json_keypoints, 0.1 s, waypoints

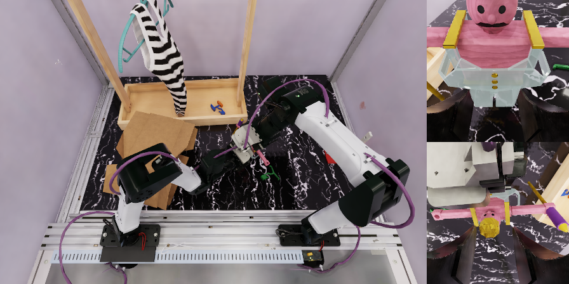R 273 -129 205, 4 41 -91, 82 51 27, 46. L 299 -102 85, 62 -78 -12, -77 -57 -30, 54. Camera -118 7 853, 51 2 -86, 0 -100 -2
{"right": {"points": [268.2, -178.3, 314.7, 246.2, -145.8, 196.6, 299.7, -112.1, 214.2]}, "left": {"points": [225.1, -8.8, 99.3, 270.8, -123.0, 73.8, 327.9, -81.0, 96.1]}}

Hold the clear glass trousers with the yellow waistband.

{"right": {"points": [269.6, -188.0, 354.4, 247.9, -155.7, 236.2, 301.5, -121.9, 253.9]}, "left": {"points": [223.6, -10.2, 106.0, 284.8, -113.7, 90.5, 310.7, -94.3, 100.5]}}
